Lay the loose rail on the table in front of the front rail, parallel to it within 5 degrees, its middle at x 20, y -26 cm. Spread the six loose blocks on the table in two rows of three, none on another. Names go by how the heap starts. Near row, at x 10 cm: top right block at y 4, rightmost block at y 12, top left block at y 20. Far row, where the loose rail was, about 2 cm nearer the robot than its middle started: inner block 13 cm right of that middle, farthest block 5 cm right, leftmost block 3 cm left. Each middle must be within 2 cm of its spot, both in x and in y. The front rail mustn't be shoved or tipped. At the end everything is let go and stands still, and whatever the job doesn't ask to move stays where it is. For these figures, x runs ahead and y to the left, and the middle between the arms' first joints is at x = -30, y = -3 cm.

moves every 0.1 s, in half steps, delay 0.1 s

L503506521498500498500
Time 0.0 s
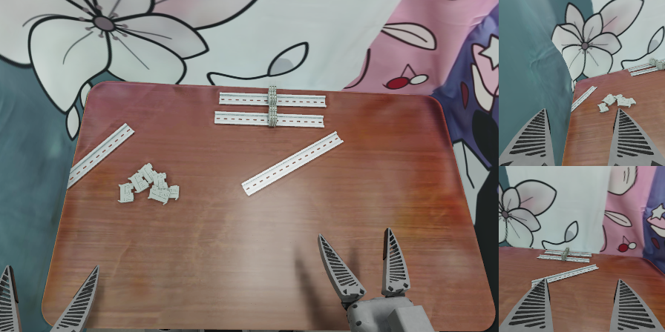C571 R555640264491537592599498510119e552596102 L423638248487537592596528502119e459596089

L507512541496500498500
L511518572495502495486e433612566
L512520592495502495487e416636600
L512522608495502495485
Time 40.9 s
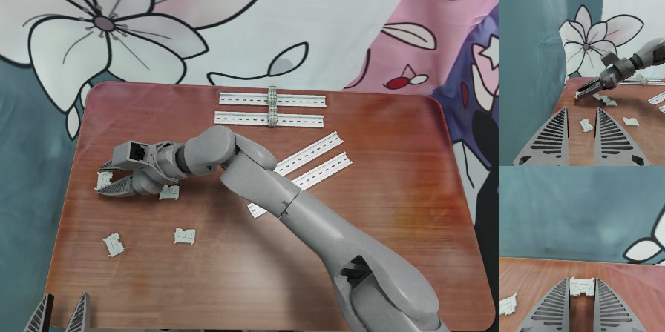C571 R419669295416554498498499600044e545614231 L428641235495536593600501505050e426569080

R430516509498516500500
R443516505498512500500
R459516503500508498500
R470514500
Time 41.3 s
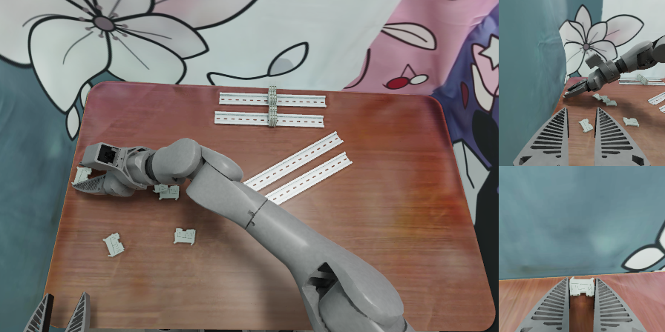C571 R406671297416554508509500600044e534613228 L428641235495536593600501505050e426569080

R476516501
R476516501
R482514498
R489512494
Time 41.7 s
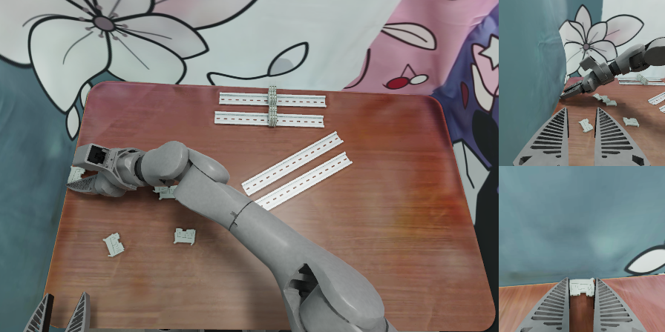C571 R401674298416554509511500599044e527611227 L428641235495536593600501505050e426569080

R495512495
R499510496
R501506496500498500514
R501506496500498500511
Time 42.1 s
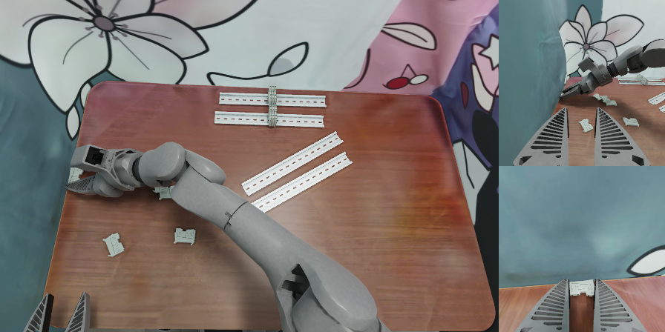C571 R400675298416554509510500599047e525610227 L428641235495536593600501505050e426569080

R501506496500500498506
R501504496
R504508499
R504510499
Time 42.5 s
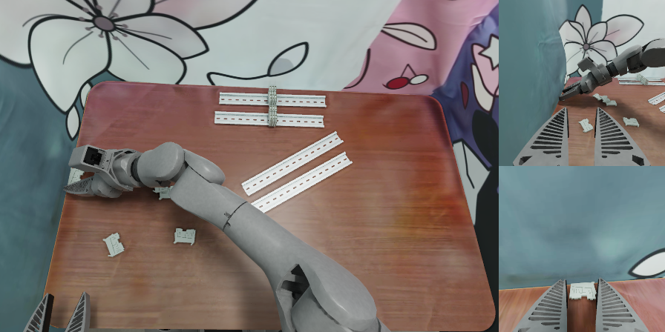C571 R400674298416554508510500599054e524609227 L428641235495536593600501505050e426569080

R502506498
hold
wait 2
R512488500
R525476497
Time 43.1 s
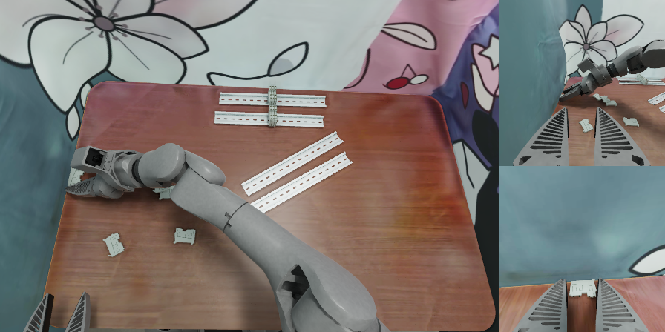C571 R400675298416554508510500599054e526610227 L428641235495536593600501505050e426569080

R559468500500494498500
R583466501499488496500
R604472503499482494505
R614472507501476492505
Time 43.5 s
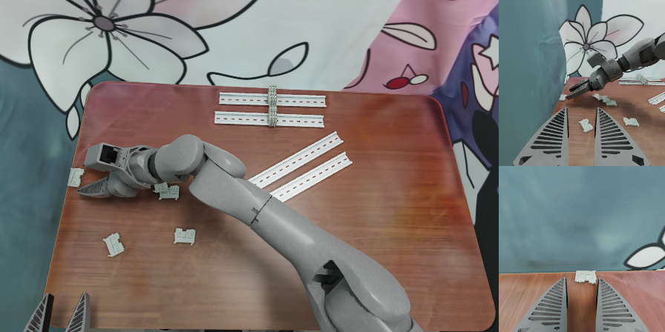C571 R412670296418557502503500600055e538613230 L428641235495536593600501505050e426569080

R620480507503476492505
R618486509503476492500
R614496507503478492500
R606500510503482492500
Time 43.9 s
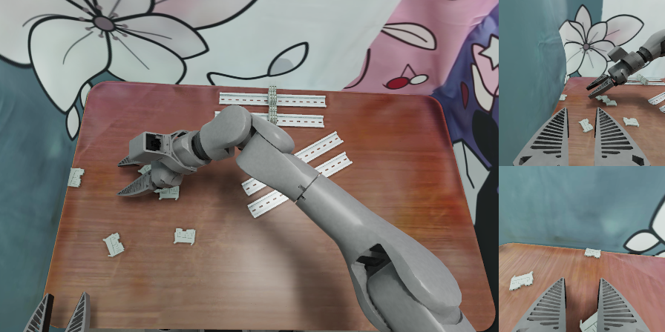C571 R435667295422561488485500599059e551609236 L428641235495536593600501505050e426569080

R582502507501486494500
R560502508501490496500
R529498506502494498500
R509496505
